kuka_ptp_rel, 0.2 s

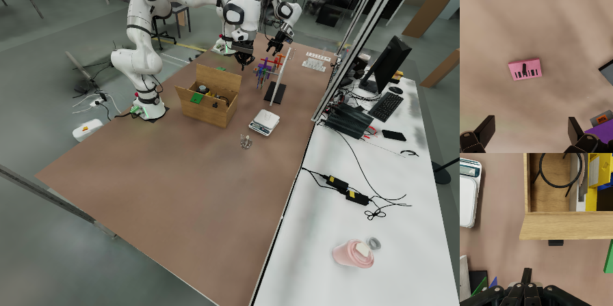R joints -69 -46 90 -105 49 100 94, 440 -127 267, -2 2 -100, -99 -13 2, 0. L joints -23 8 20 -129 -34 115 -33, 453 400 155, -27 -47 -84, 79 -61 9, 87. Camera 847 -1159 868, -23 55 -81, 88 47 7

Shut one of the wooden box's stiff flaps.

R: PTP_REL {A1 -0.23, A2 -0.49, A3 1.60, A4 -1.78, A5 1.32, A6 2.24, A7 -0.81}
L: PTP_REL {A1 2.35, A2 5.62, A3 -0.52, A4 0.78, A5 -4.15, A6 -0.96, A7 1.71}
L: GRIP(87.2)
